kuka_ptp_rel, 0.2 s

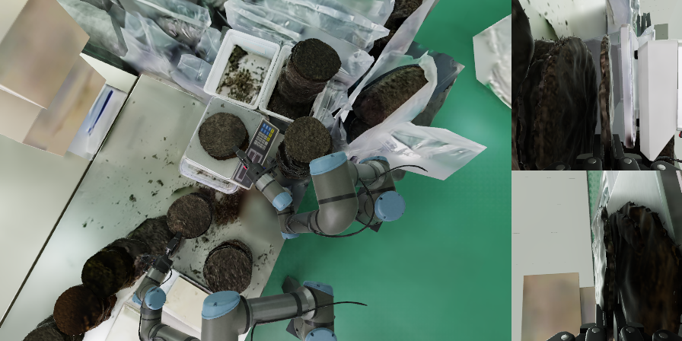R joints -48 -131 -121 55 31 105, 659 -190 217, 92 -34 -17, -16 6 -99, 9. L joints -61 -147 -73 -104 29 60, 711 264 39, 10 -96 -27, -3 -28 96, 9. Camera 436 23 1415, 8 -15 -99, -86 -50 0

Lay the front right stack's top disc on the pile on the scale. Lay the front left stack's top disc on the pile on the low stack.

R: PTP_REL {A1 -0.08, A2 -0.07, A3 -0.04, A4 0.06, A5 0.00, A6 0.02}
R: GRIP(3.2)
L: GRIP(3.2)
